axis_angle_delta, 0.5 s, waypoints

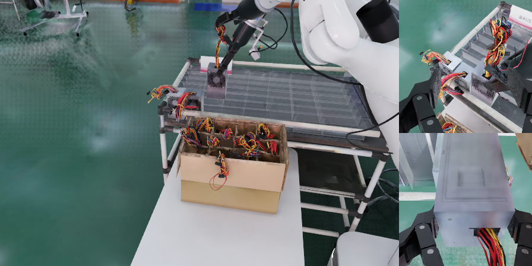R 598 -257 436, 47 6 -88, -10 100 2, 65. L 552 -108 688, 58 -64 -51, -74 -67 0, 70. Camera 340 1029 1028, 21 -79 -58, -96 -26 0

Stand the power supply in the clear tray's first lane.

right position: 0.6 -4.1 -5.5; rotation: 0.82 0.49 0.29 2.3; gripper: 2.3
left position: -0.7 0.9 1.2; rotation: -0.72 -0.60 0.35 0.7; gripper: 7.0
